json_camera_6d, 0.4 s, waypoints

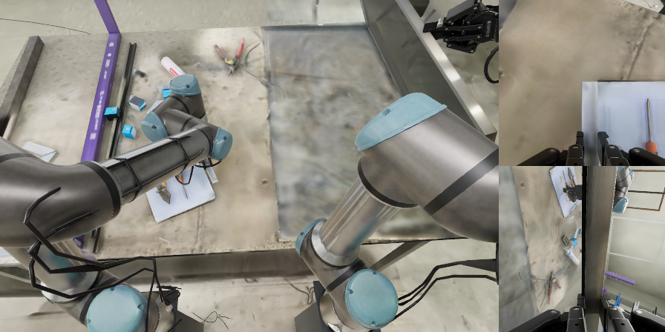R 403 -299 655, -78 -14 61, -52 -42 -75, 19. L -142 -7 991, 8 66 75, -90 37 -23, 18. Camera 934, -1 -53 -85
{"right": {"position": [0.403, -0.299, 0.655], "rotation": [-0.356, 0.899, -0.254, -0.515, -0.416, -0.749], "gripper": 0.019}, "left": {"position": [-0.142, -0.007, 0.991], "rotation": [0.424, 0.657, -0.624, -0.902, 0.367, -0.228], "gripper": 0.018}}

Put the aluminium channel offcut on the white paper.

{"right": {"position": [0.403, -0.300, 0.654], "rotation": [-0.356, 0.899, -0.255, -0.515, -0.416, -0.749], "gripper": 0.000}, "left": {"position": [-0.186, 0.044, 1.040], "rotation": [0.400, 0.666, -0.629, -0.914, 0.346, -0.214], "gripper": 0.000}}
